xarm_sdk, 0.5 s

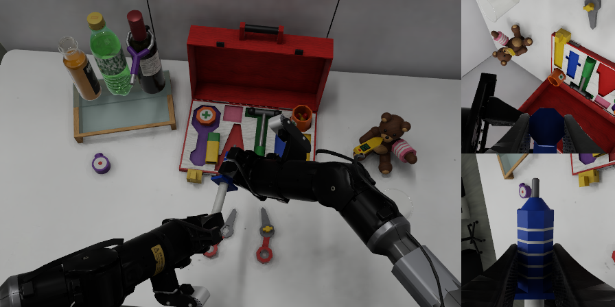R 300 8 245, 30 71 -64, -15 -63 -76, 24. L 209 30 252, 59 -54 -60, 5 77 -64, 23. Camera 4 -22 954, 42 4 -91, 10 -99 0
right.set_servo_cartesian([300.3, 7.9, 245.4, -130.1, -4.8, -18.8])
right.set_gripper_position(202)
left.set_servo_cartesian([209.0, 29.7, 252.3, -132.9, 28.8, -156.5])
left.set_gripper_position(199)

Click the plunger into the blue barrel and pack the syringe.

right.set_servo_cartesian([300.6, 7.7, 245.6, -130.1, -4.8, -18.8])
right.set_gripper_position(0)
left.set_servo_cartesian([236.6, 25.8, 250.4, -133.0, 28.9, -156.6])
left.set_gripper_position(0)
